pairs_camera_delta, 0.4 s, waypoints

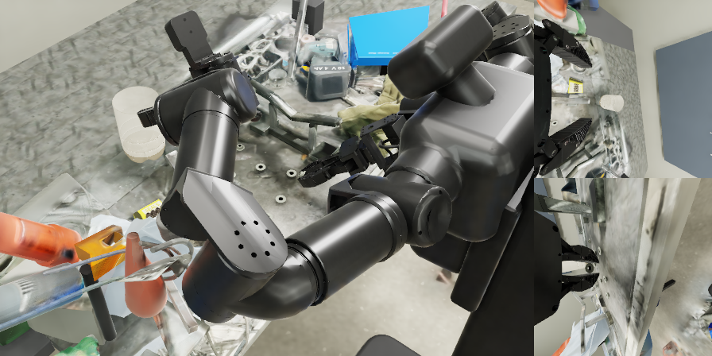R 91 0 1376, -82 38 42, -19 52 -83, 23. L -181 -135 1061, -54 0 84, 74 -47 48, 105. Camera 1005, 0 -72 -70

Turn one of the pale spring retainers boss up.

R: position x=-1 y=+8 z=+13 rotation rx=+10.2 ry=-4.6 rz=-4.8 grip=-12
